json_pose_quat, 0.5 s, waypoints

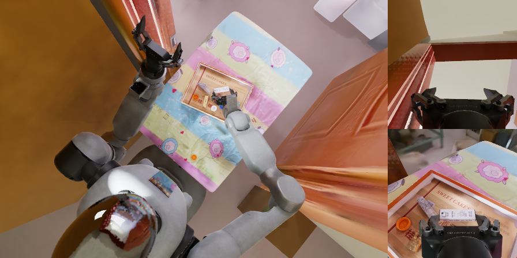R 544 91 47, 42 52 -74, 77 -64 -1, 78. L 376 234 747, 30 -7 95, 8 -99 -10, 102. Camera 200 -11 1329, 8 6 -99, 65 -76 1
{"right": {"position": [0.544, 0.091, 0.047], "rotation": [0.155, -0.845, -0.398, -0.322], "gripper": 0.078}, "left": {"position": [0.376, 0.234, 0.747], "rotation": [0.045, -0.149, 0.042, -0.987], "gripper": 0.102}}

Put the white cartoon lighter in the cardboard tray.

{"right": {"position": [0.558, 0.084, 0.015], "rotation": [0.153, -0.846, -0.395, -0.323], "gripper": 0.091}, "left": {"rotation": [0.045, -0.149, 0.043, -0.987]}}
